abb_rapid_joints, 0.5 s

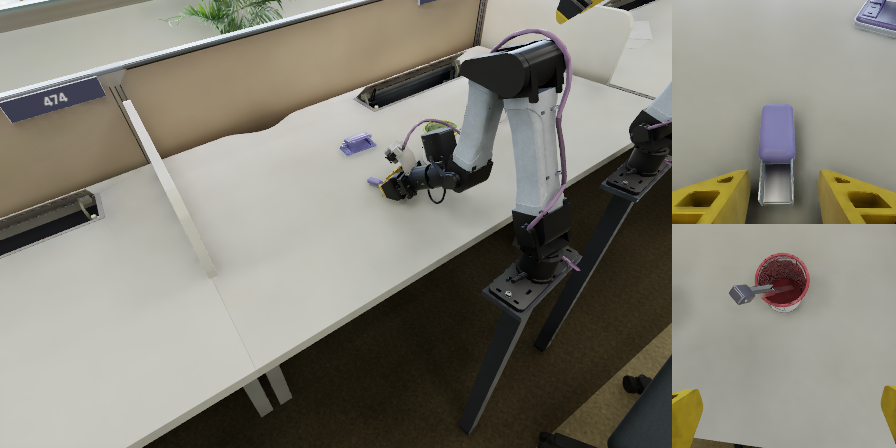R joints -12 78 98 -82 -7 -12, 283 -269 315, 47 2 -88, 3 -100 0, 93. L joints -9 114 27 56 -23 -13, 401 227 15, 85 25 -47, 29 -96 0, 34. Camera -149 774 612, 60 -41 -69, -63 -77 -9
T_ROB_R: MoveAbsJ [-11.9,78.0,97.8,-82.3,-6.6,-11.9], vmax, fine, tool0;
T_ROB_R: g_MoveTo 93.4;
T_ROB_L: MoveAbsJ [-9.4,113.8,27.3,55.9,-23.1,-13.1], vmax, fine, tool0;
T_ROB_L: g_MoveTo 33.7;

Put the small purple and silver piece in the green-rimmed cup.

T_ROB_R: g_MoveTo 94.4;
T_ROB_L: MoveAbsJ [-11.7,93.0,34.1,16.0,-24.1,-17.8], vmax, fine, tool0;
T_ROB_L: g_MoveTo 0.0;
